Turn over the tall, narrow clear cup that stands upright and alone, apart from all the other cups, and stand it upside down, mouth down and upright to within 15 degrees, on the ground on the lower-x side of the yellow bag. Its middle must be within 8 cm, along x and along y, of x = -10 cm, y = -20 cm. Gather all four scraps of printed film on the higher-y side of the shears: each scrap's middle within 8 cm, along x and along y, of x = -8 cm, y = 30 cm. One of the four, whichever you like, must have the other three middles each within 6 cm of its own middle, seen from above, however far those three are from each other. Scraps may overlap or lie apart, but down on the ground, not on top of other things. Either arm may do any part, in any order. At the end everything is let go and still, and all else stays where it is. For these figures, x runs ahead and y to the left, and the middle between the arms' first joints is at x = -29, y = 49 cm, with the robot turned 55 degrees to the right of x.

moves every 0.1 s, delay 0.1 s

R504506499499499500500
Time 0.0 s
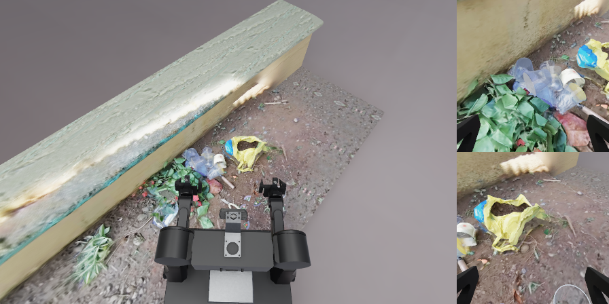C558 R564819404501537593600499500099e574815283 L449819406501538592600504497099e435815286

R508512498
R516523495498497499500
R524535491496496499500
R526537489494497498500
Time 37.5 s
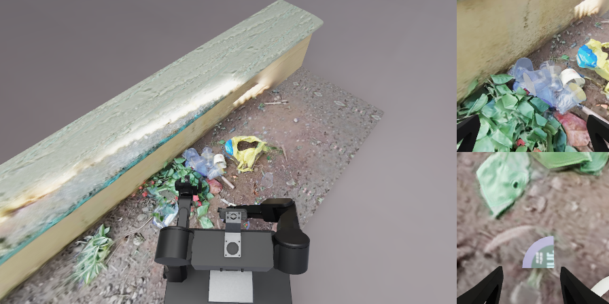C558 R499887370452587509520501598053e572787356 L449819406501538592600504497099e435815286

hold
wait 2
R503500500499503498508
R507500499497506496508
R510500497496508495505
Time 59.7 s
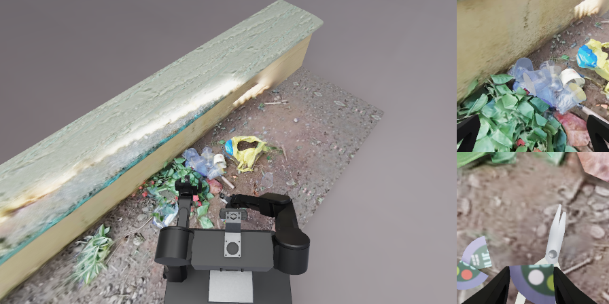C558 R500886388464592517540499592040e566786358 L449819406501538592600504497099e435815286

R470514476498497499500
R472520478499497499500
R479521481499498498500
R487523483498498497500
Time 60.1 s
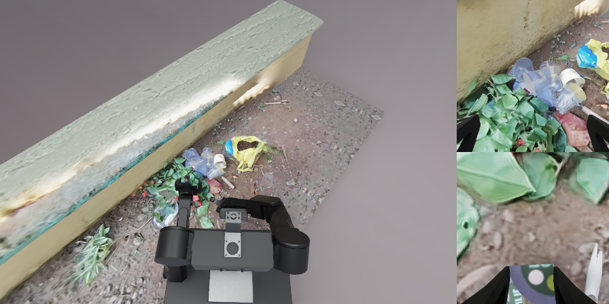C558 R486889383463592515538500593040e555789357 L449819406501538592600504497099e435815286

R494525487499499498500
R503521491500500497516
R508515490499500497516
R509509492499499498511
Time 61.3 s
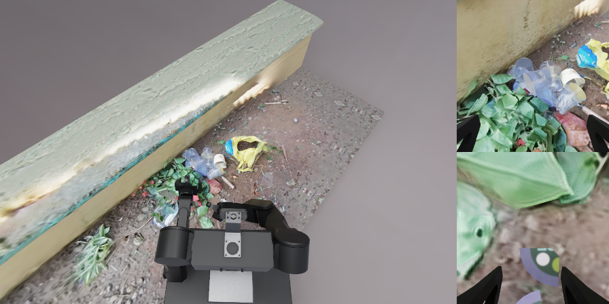C558 R486894377466593512536501593055e551791354 L449819406501538592600504497099e435815286

R504473510
R497482513
R494491507
R495493506
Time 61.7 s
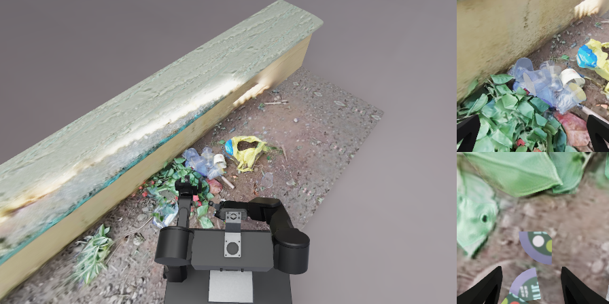C558 R488889378466593513536500593055e558789356 L449819406501538592600504497099e435815286

R495493506
R496494506
R498496505
R498497502
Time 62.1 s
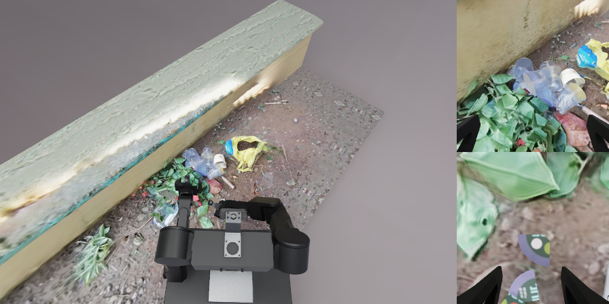C558 R488887380465593513536500593055e558789356 L449819406501538592600504497099e435815286

hold
hold
hold
hold
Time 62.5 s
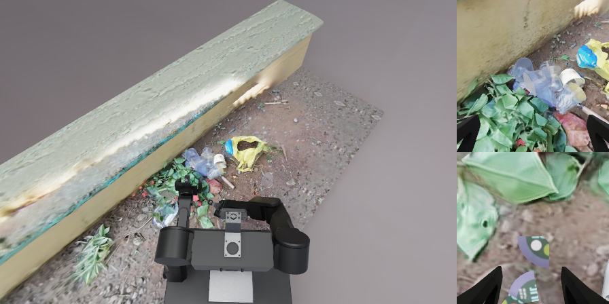C558 R487887380465593513536500593055e558788357 L449819406501538592600504497099e435815286

R508501504500498499491
R517501507500496498491
R531502513500495496495
R544506516501493494500
R553509518501493493500
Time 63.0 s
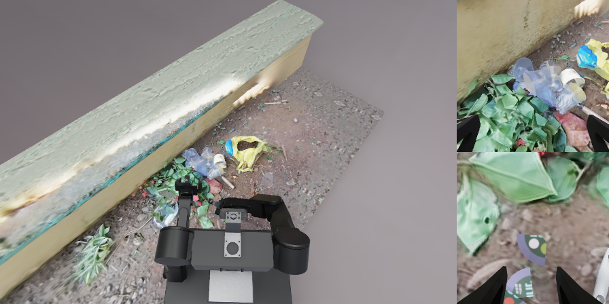C558 R491885382464593509527502596046e560786359 L449819406501538592600504497099e435815286

R539508513501497494500
R536506513502496495500
R536505510500492495500
R548506517501493493500
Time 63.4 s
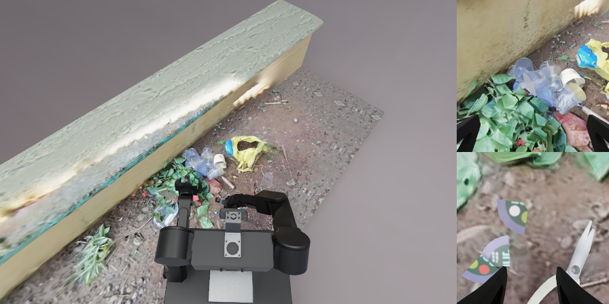C558 R501886384466594505518502598046e564782362 L449819406501538592600504497099e435815286

R545506519502497494500
R544508515501497494500
R539510510500494495500
R538509512501495494500
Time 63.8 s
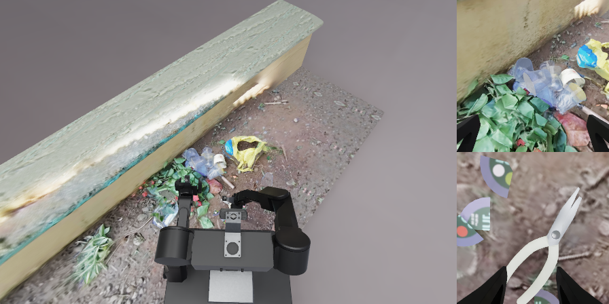C558 R514888389469595503510500600046e566779364 L449819406501538592600504497099e435815286

R537507514502497494500
R529505510501497496500
R528508507500498496500
R525509507501499496500
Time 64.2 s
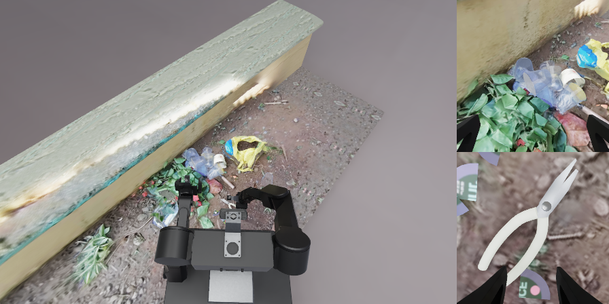C558 R521889392472596502505499600046e566778364 L449819406501538592600504497099e435815286

R521508506501500496500
R516507503
R513507501500498498500
R512508501500498497500
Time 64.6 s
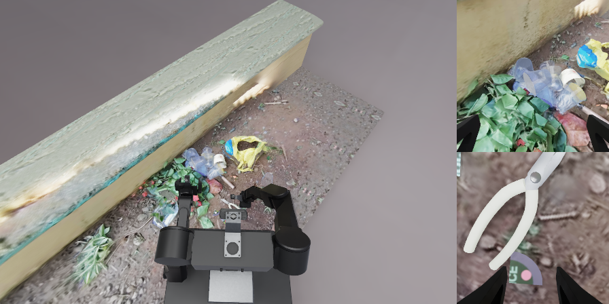C558 R527891395474596503505498600046e565778365 L449819406501538592600504497099e435815286

R509508500500498497500
R506507498
R505506496
R505505495
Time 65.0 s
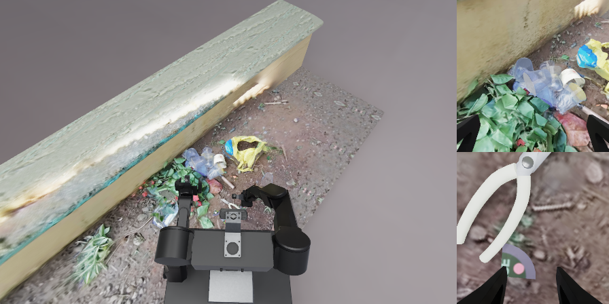C558 R529891396475597503504498600046e564778365 L449819406501538592600504497099e435815286

R504505495
R504505494
R504506494
R503504496
R501503497
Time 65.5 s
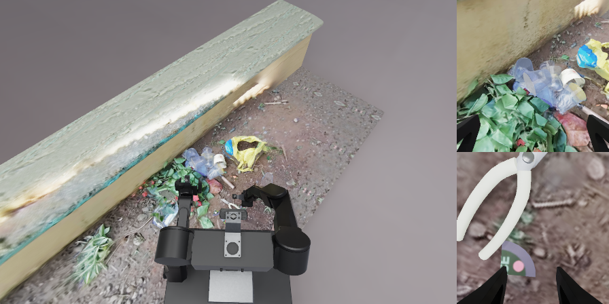C558 R530892396476597503504497600046e564778365 L449819406501538592600504497099e435815286

R499502496
R499502496
R499502496
R500502497
R499501497
hold
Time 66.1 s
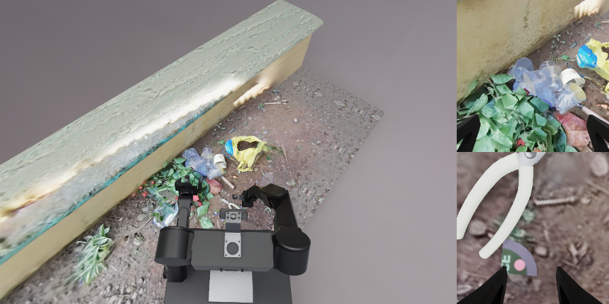C558 R530892396476597503503498600046e564779364 L449819406501538592600504497099e435815286

hold
hold
R498502499500500500460
R496505497500500501460
R496509496500500501469
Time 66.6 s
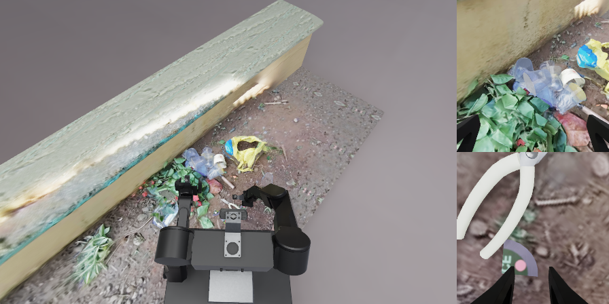C558 R529892395476597503503498600021e563779364 L449819406501538592600504497099e435815286

R500511497499500499489
R504510498
R505508499
R505506495499501499500
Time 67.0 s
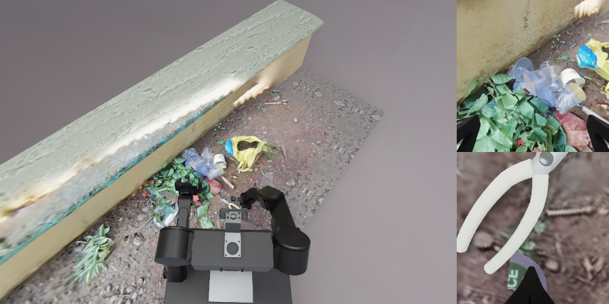C558 R528896393475597501503499600000e559782362 L449819406501538592600504497099e435815286

R504506493
R502505494
R501505493499500500500
R501504494
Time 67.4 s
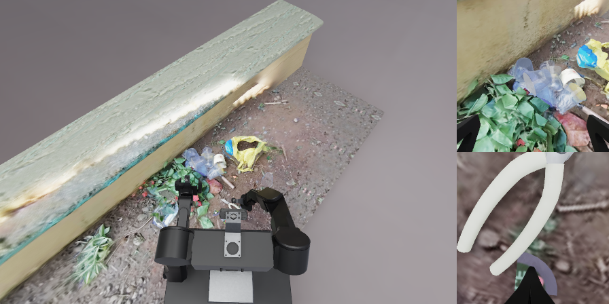C558 R528898391476597501503500600000e559783362 L449819406501538592600504497099e435815286

R501503495
R503503495
R507503495
R514503494
R519503493
R526503493
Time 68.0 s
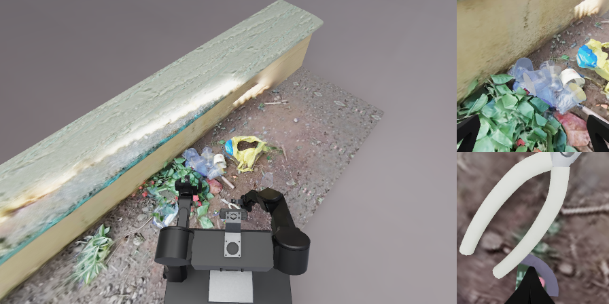C558 R528898390474597501503500600000e560783361 L449819406501538592600504497099e435815286

R530503495
R528502499
R524501503500501497500e515500498
R520500506500501497500e512500499
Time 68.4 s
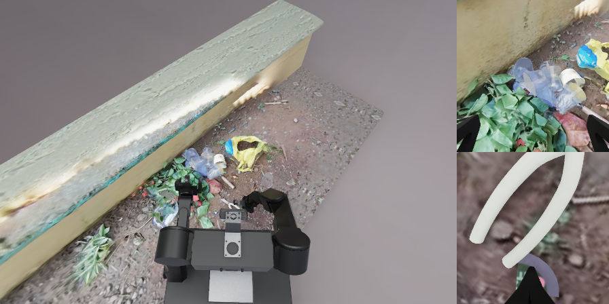C558 R531898388474597500499500600000e563783361 L449819406501538592600504497099e435815286

R517499506500505499500
R514497510502503499500
R511493514
R510490516502502499540
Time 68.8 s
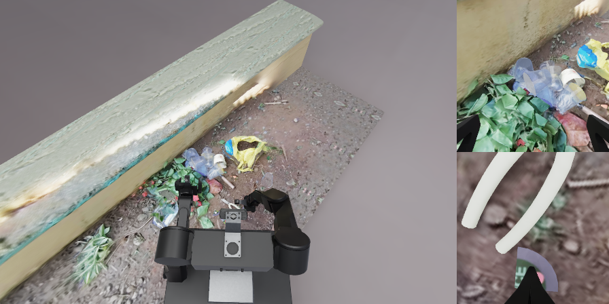C558 R533898389475597500502500600000e565783361 L449819406501538592600504497099e435815286

R509489517503502499540
R508491517503502500540
R508495515502501500536
R507497512502501500523
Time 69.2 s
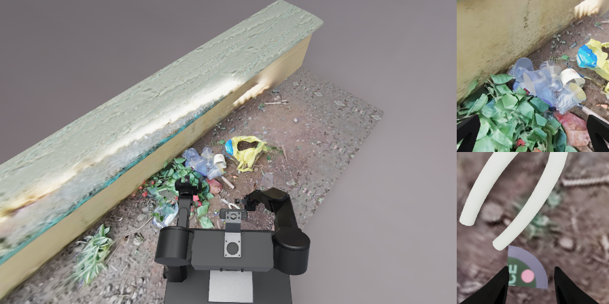C558 R534897391474597501502500600055e566782361 L449819406501538592600504497099e435815286

R507497512502501499511
R502496508
R502496508
R502496508
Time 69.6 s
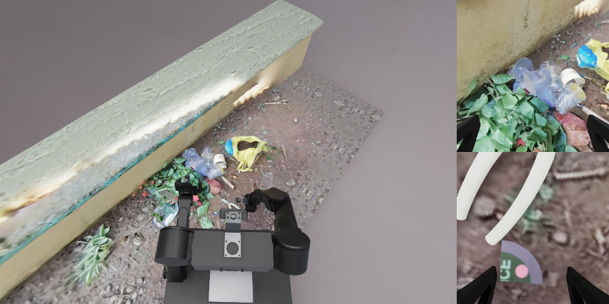C558 R535897392475597502503499600065e565782361 L449819406501538592600504497099e435815286

R501496508
R502496507
R501496507
R500498504
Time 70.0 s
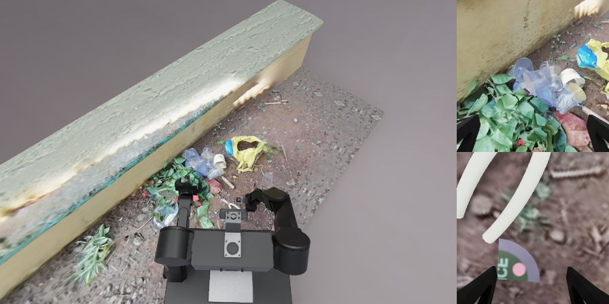C558 R536896393475597502503498600065e565782361 L449819406501538592600504497099e435815286

hold
hold
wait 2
R499503493500499499500
R498505487499498499500
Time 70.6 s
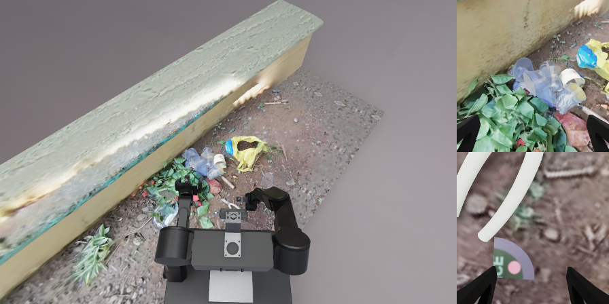C558 R536896394476597503503497600065e565782362 L449819406501538592600504497099e435815286

R497507482497498501500
R500508483497499501500
R504509484
R504510482497500500500
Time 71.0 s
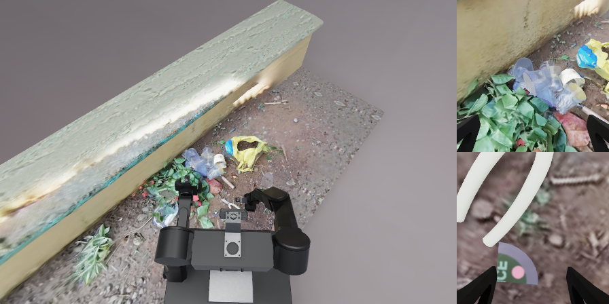C558 R534897392476597502501498600065e565782362 L449819406501538592600504497099e435815286

R503511480496500500500
R504510483497500499500
R504508485498500499479
R503507487498500500479
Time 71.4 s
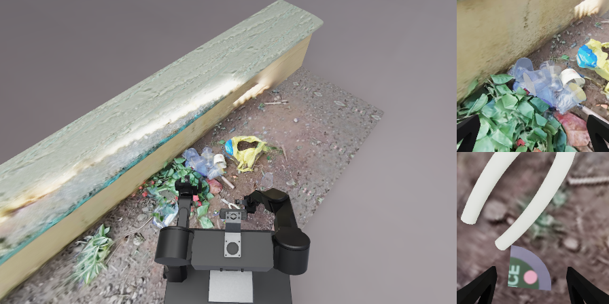C558 R534898389476597500501500600055e565783361 L449819406501538592600504497099e435815286

R504506489498501500489
R504506489
R504506490498501500489
R503505491498501501489
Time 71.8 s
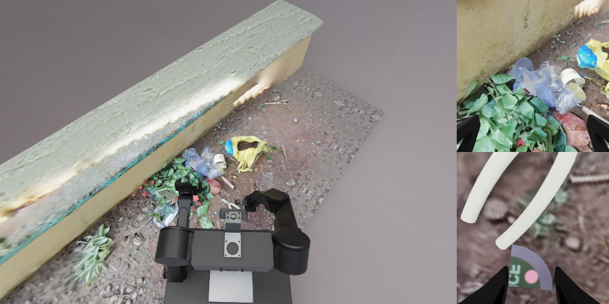C558 R534898389476597500500500600041e565783361 L449819406501538592600504497099e435815286

R503502496499501500494
R503501499500500500494
R503496507501500500494
R504492514502501499504
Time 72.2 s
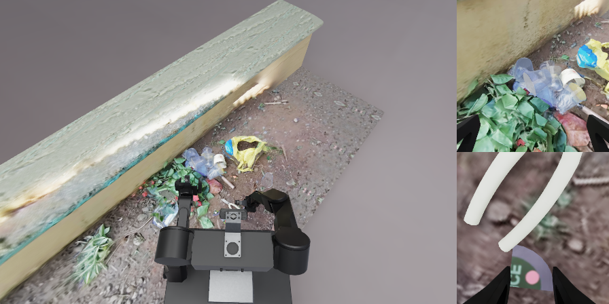C558 R534898389475597500500500600039e566783361 L449819406501538592600504497099e435815286

R503484512
R502474513
R501478511502501502500
R503490507
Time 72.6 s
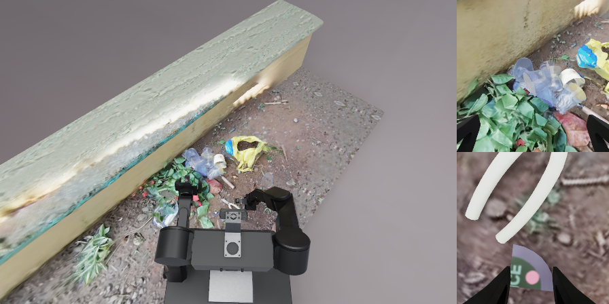C558 R535893392477597502500498600039e569780362 L449819406501538592600504497099e435815286

R501498500
hold
R502498500
R502499501
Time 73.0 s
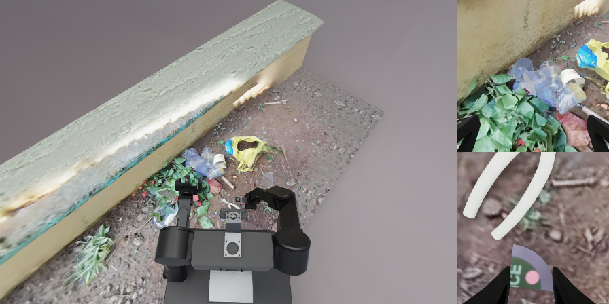C558 R534892392476597502500498600039e571779363 L449819406501538592600504497099e435815286

R503499502
R505499502
R504499501
R503499501
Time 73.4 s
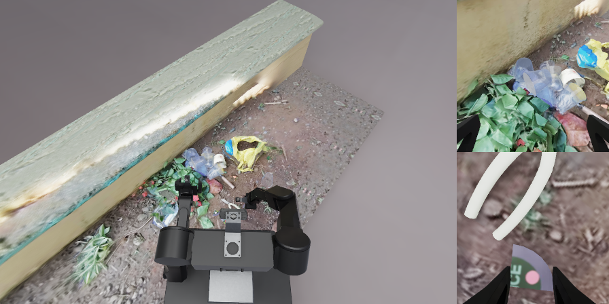C558 R536892392477597502501498600039e572779363 L449819406501538592600504497099e435815286

hold
R497499501
R497499501
R491496497
R484492493
